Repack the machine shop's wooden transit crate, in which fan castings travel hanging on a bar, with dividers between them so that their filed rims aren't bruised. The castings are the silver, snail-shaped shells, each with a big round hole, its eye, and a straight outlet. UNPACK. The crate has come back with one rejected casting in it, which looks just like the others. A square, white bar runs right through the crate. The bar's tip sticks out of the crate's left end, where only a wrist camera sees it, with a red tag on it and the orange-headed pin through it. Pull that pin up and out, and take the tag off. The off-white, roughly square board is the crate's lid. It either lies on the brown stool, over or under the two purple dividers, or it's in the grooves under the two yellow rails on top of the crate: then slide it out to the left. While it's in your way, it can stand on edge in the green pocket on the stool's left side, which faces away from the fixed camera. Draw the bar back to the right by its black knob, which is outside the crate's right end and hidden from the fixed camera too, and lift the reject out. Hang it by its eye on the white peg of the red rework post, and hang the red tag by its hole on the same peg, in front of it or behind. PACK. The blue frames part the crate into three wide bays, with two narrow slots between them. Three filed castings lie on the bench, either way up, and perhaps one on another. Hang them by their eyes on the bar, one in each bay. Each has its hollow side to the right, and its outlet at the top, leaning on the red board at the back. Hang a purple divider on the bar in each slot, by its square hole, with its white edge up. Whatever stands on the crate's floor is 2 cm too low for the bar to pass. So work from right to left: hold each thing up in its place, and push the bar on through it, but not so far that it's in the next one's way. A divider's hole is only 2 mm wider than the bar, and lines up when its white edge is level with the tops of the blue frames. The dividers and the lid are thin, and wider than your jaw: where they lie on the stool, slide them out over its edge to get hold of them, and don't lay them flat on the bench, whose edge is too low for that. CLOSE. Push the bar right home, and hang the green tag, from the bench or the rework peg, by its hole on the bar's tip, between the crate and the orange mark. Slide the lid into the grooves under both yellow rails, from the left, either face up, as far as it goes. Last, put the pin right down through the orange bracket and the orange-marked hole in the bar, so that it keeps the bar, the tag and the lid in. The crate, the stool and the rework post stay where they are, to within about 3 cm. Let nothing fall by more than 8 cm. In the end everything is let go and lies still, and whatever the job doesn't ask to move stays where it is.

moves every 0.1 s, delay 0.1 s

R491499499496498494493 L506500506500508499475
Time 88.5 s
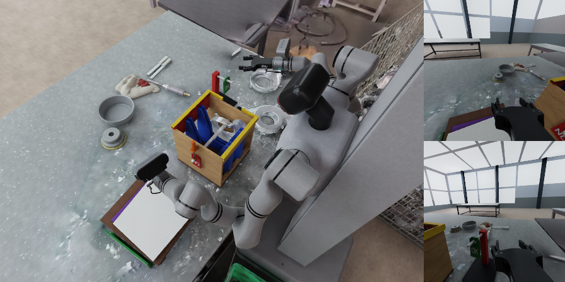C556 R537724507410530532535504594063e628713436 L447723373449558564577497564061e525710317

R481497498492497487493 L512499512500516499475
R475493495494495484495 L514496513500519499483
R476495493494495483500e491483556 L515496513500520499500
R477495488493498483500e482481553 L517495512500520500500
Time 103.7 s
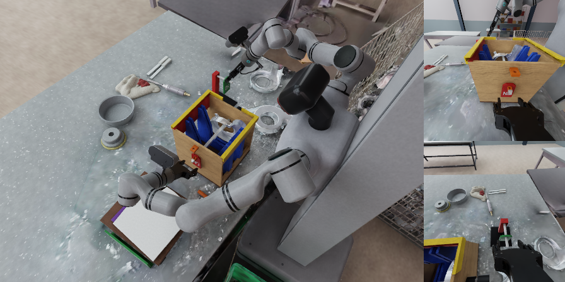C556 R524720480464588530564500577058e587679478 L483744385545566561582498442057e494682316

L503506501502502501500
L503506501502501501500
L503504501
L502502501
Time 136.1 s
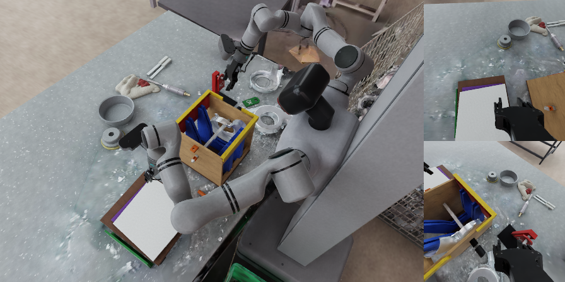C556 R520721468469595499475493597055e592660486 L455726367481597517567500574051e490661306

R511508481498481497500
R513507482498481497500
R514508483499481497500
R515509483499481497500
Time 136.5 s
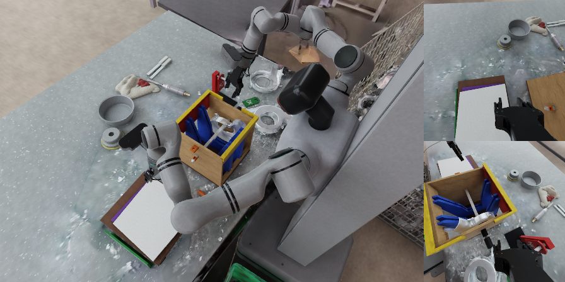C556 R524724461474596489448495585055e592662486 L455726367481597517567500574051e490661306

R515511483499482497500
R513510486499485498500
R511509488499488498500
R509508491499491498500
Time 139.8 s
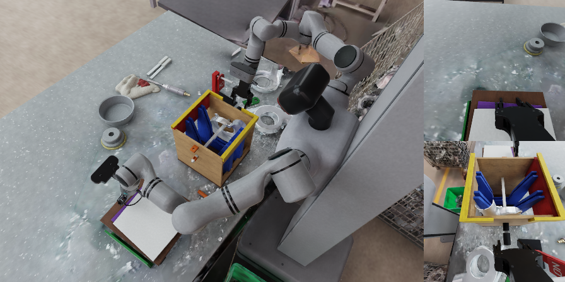C556 R533731451485597479420500560055e592667485 L427751356471594518553500585045e492673309

L504502497
L506501495
L507499494
L508501492
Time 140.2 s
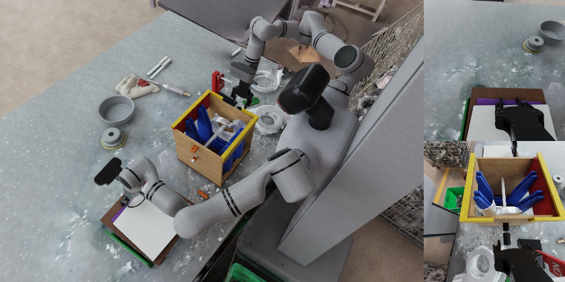C556 R533731451485597479420500560055e592667485 L430751355471594519553500585045e494674306

L509503491e508507491
L512503489500497500500e509508489
L514503490500495499500
L513503490499495499500
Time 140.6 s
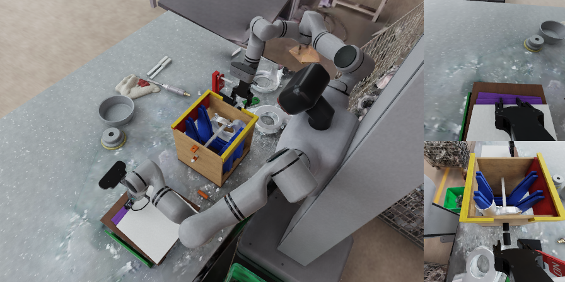C556 R533731451485597479420500560055e592667485 L433752352470593519550499586045e497676302

L510502490499497499500
L509501491
L509501492499498499500
L508501493
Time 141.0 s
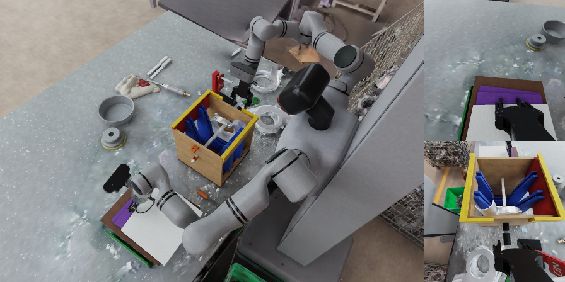C556 R533731451485597479420500560055e592667485 L436752350469594517547499588045e499676299

L507501494
L507501493
L505501495
L503501496
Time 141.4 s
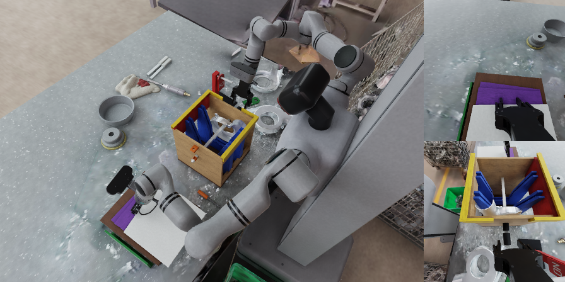C556 R533731451485597479420500560055e592667485 L438752348469594517547500588045e500676297

L502501497
L502501497
L502501498
L502501498
L502501498
L502501498
L502501498
L501501498
L501501498
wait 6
L497487500503498499485
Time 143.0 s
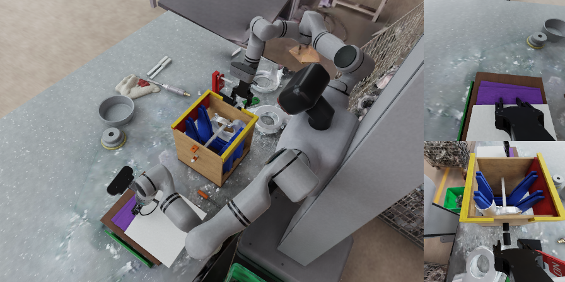C556 R533731451485597479420500560055e592667485 L439752348469594517547500588045e500676296

L494473502506498499485
L495470500513498499490
L502476495518497498500
L507483486520494496500
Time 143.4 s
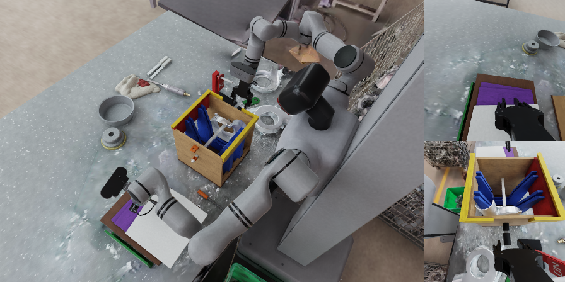C556 R533731451485597479420500560055e592667485 L440743347473592530544484588031e504674292

L506483487520494497500
L506486486519493497500
L507487486520493497500
L510490484520492498500
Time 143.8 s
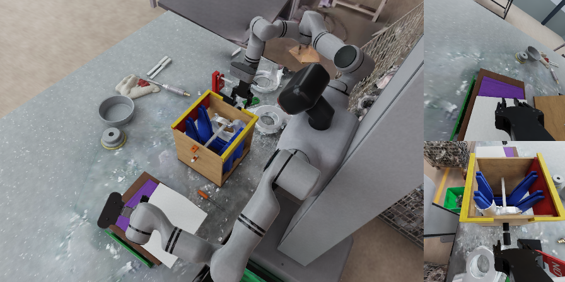C556 R533731451485597479420500560055e592667485 L443737341475582552536458583031e514676283

L512492482519491498500
L515495480519490499500
L516496479519490500500
L521499477518489500500
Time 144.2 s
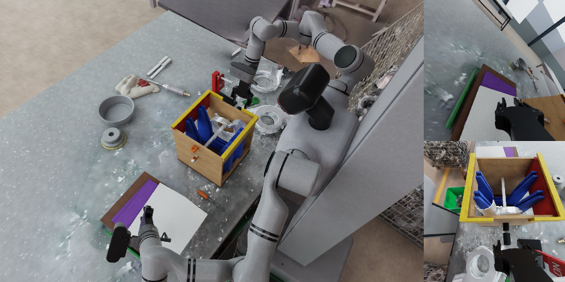C556 R533731451485597479420500560055e592667485 L450735332469566569526436573031e527682279

L523498477518489501500
L514499486511493501500
L515500487510492501500
L520497484513491503500
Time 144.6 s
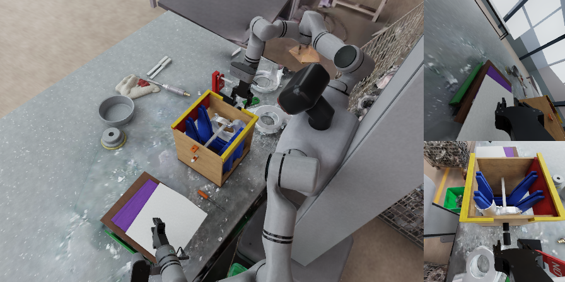C556 R533731451485597479420500560055e592667485 L458734326460552576520424562031e541688279

L520503483510491500500
L519502486510491501500
L523499485512490503500e529516514
L522503485510491501500
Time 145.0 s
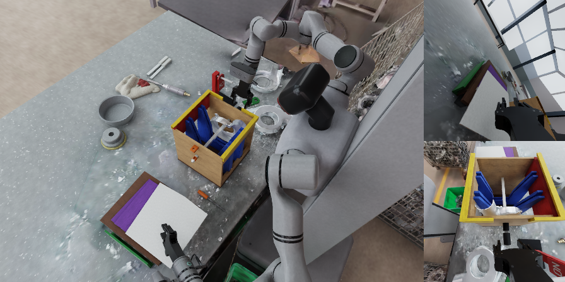C556 R533731451485597479420500560055e592667485 L470735318449537578513414550031e553693283

L522504488510490501500
L525503487512488502500
L521505489509490500500
L519505492510489501500
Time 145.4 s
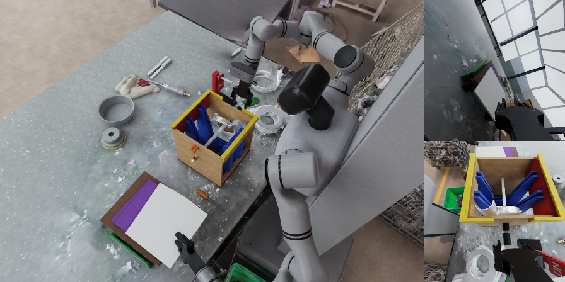C556 R533731451485597479420500560055e592667485 L479737315440528575508409540031e563697288

L522506492512486502500
L525512495513483500500
L520512499513483501500
L515515504513483501500
